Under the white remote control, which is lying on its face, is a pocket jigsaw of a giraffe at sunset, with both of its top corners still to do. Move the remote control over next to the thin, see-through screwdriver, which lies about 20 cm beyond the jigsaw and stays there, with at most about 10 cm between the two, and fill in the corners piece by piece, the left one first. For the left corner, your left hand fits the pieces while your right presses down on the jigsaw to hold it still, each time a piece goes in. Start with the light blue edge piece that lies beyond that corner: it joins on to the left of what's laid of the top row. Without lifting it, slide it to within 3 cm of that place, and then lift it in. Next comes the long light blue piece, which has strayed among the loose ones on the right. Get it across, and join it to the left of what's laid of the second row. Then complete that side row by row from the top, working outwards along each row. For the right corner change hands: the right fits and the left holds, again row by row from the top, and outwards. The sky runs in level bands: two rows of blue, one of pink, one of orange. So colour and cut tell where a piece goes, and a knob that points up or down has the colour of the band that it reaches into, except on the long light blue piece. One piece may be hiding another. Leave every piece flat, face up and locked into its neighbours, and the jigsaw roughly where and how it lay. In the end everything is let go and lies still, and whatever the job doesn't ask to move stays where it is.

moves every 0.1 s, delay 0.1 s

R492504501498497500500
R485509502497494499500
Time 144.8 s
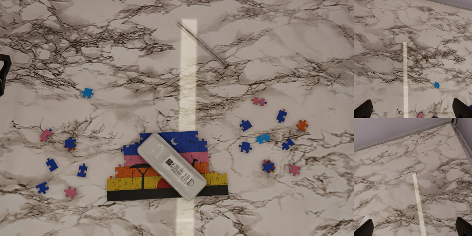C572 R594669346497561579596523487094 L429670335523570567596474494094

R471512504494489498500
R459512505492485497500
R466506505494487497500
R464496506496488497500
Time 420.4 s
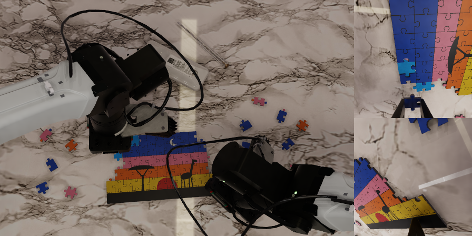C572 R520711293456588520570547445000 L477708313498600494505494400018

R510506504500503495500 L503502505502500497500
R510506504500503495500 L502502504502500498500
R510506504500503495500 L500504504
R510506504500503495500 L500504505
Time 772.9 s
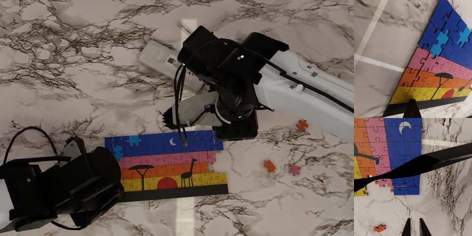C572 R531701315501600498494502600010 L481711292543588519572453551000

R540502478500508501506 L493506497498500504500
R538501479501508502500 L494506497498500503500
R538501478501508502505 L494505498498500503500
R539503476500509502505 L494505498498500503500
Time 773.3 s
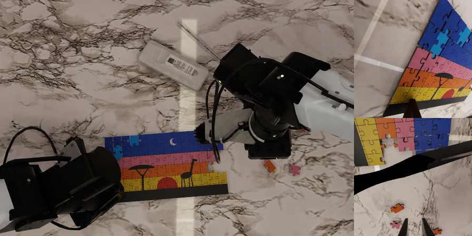C572 R543701307501600498499502600017 L481711292543588519572453551000

R538504476500508501500 L494506497498500503500
R535504478500509501505 L494506497498500503500
R531505481499509501505 L494506497498500503500
R523505487499508501500 L494506497498500503500
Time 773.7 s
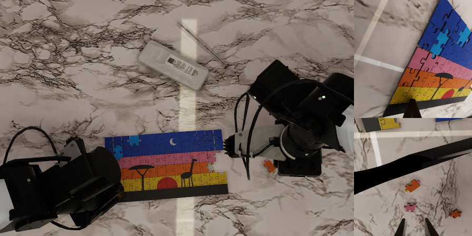C572 R554700301500600499505501600025 L481711292543588519572453551000

R516513492499508501505 L493506497498500503500
R510520496498508501500 L493506497498500504500
R509524496498508500500 L493506497498500504500
R507523497498508501500 L493506497498500504500
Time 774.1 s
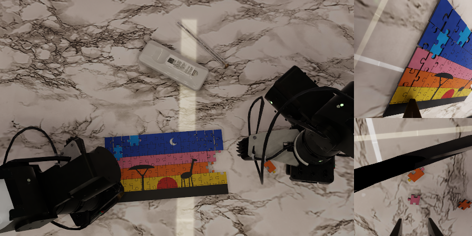C572 R557702300500600499511501599029 L481711292543588519572453551000

R505522497498507500500 L494506497498500503500
R506522496497507500500 L494505498498500503500
R506522496497507500500 L494505498498500503500
R506519495497506500500 L494506497498500503500
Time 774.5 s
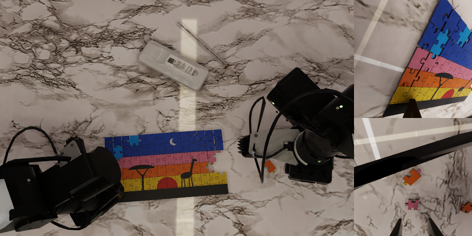C572 R557705301499600499515501599029 L481711292543588519572453551000

R505519494497506500500 L494506498498500503500
R504519494497507500500 L494506497498500503500
R505518493497506499500 L494506497498500503500
R506516492496505499500 L493506497498500503500
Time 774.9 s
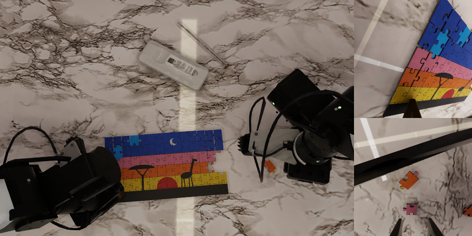C572 R557707302498600499519501598029 L481711292543588519572453551000

R506513493497504499500 L493506497498500504500
R506512492497503499500 L493506497498500504500
R506512492497503499500 L493506497498500504500
R506512492496503499500 L494506497498500503500
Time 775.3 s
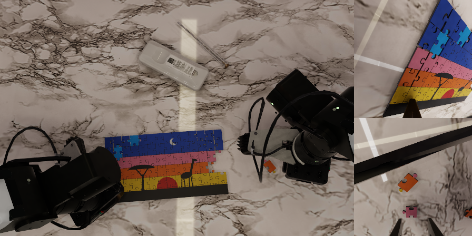C572 R557708301498600499520501598029 L481711292543588519572453551000

R506510493497502499500 L494505498498500503500
R503506496 L494505498498500503500
R501502498 L494506497498500503500
L494506497498500503500
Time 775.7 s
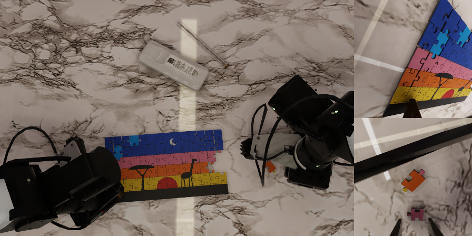C572 R559711300499600496522504598029 L481711292543588519572453551000

L494506497498500503500
L493506497498500503500
L493506497498500504500
L493506497498500504500
R500501500 L493506497498500503500
R500504500 L494506497498500503500
R500506501 L494506497498500503500
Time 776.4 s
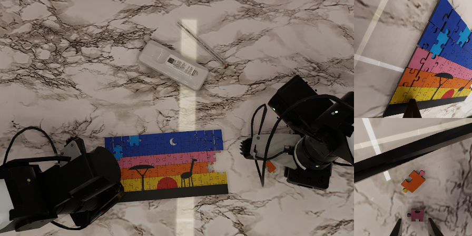C572 R559711300499600497522503598029 L481711292543588519572453551000

R500507500 L493506497498500503500
R500507501 L493506497498500504500
R500507500 L493506497498500504500
R500505500 L493506497498500504500
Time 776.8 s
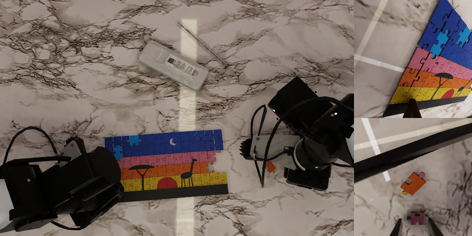C572 R559712300499600497522503598029 L481711292543588519572453551000

R501504500 L494506497498500503500
R501503500 L494505498498500503500
R501503500 L494505498498500503500
R501502500 L494506497498500503500
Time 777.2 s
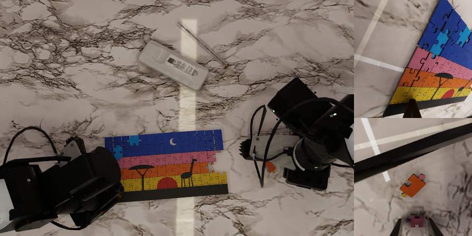C572 R559713300498600497522503598029 L481711292543588519572453551000

R501502500 L494506497498500503500
L494506497498500503500
L493506497498500503500
L493506497498500504500
L493506497498500504500
L493506497498500504500
L494506497498500503500
L494505498498500503500
R500500500499500500495 L494506498498500503500
R500499500500500500495 L494506497498500503500
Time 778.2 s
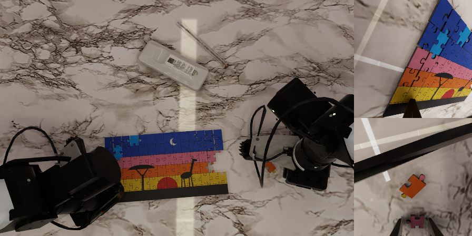C572 R559713300498600497522503598028 L481711292543588519572453551000

R500499500499500499495 L494506497498500503500
R500499498499499499495 L494506497498500503500
R500496498499499499495 L493506497498500504500
R499493497499499500495 L493506497498500504500
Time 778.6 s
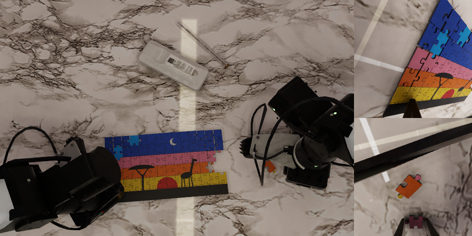C572 R559713301498600498522502597021 L481711292543588519572453551000

R499493497499499500495 L493506497498500504500
R499493497499499500495 L494506497498500503500
R498493498499499500495 L494506498498500503500
R498493499499499500495 L494505498498500503500
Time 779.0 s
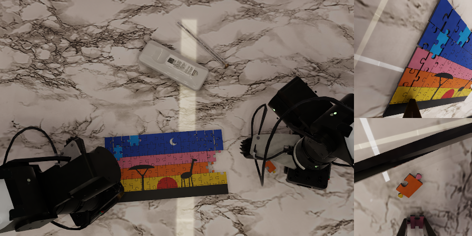C572 R559713300499600498522503597018 L481711292543588519572453551000

R498482499499499500495 L494506497498500503500
R498471499499499500508 L494506497498500503500
R492463503501504501500 L494506497498500503500
R487459507502509502500 L493506497498500504500
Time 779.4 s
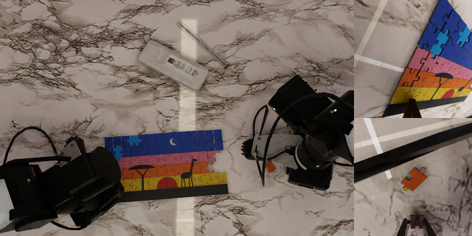C572 R559709300500600495523505597018 L481711292543588519572453551000

R480468510502516502500 L493506497498500504500
R476478511501522501500 L493506497498500504500
R471488509500526501500 L494506497498500503500
R468495508499529500500 L494505498498500503500
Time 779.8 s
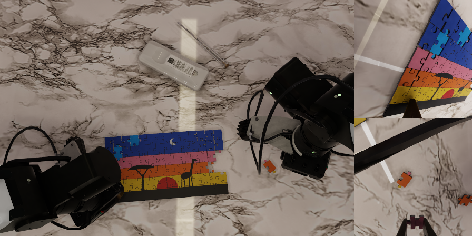C572 R554702304498600497537504593018 L481711292543588519572453551000

R466496507500530500500 L494505498498500503500
R464495508501531501500 L494506497498500503500
R463494508502532501500 L494506497498500503500
R463494508502532501500 L494506497498500503500
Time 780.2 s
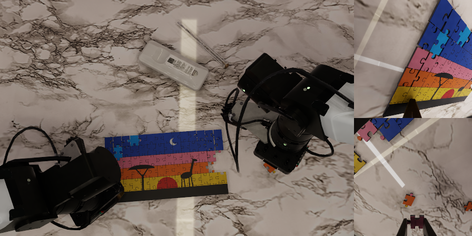C572 R545702305499600496560504580018 L481711292543588519572453551000

R463494507501532501500 L494506497498500503500
R463495506501532501500 L493506497498500504500
R463495505501532501500 L493506497498500504500
R462495504502532501500 L493506497498500504500
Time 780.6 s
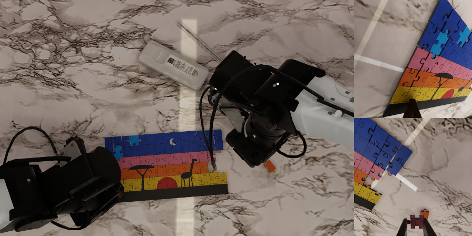C572 R535702307498600496580504560018 L481711292543588519572453551000

R466494501502532501500 L494506497498500503500
R470494499502532501500 L494505498498500503500
R479501498502531501500 L494505498498500503500
R485507499502528501500 L494506497498500503500
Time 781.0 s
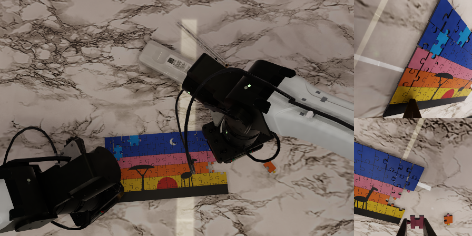C572 R526702307498600497593503536018 L481711292543588519572453551000

R489511500502524501500 L494506497498500503500
R491513502502519502500 L494506497498500503500
R492513502502515502500 L494506497498500503500
R494514502502512501500 L493506497498500504500
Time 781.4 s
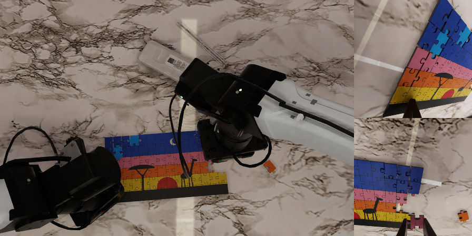C572 R525705307497600497598503518018 L481711292543588519572453551000

R495514501502511501500 L493506497498500504500
R495511501502508501500 L493506497498500504500
R497512501502505501500 L494506497498500503500
R497511502502503501500 L494505498498500503500
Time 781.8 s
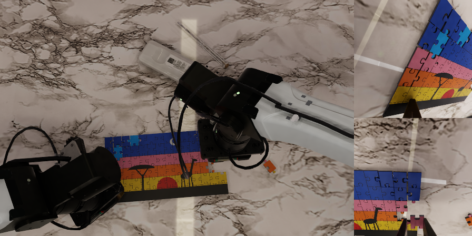C572 R524707307497600498599504510018 L481711292543588519572453551000

R497511501 L494506498498500503500
R497508501 L494506497498500503500
R497506501 L494506497498500503500
R498505501 L494506497498500503500
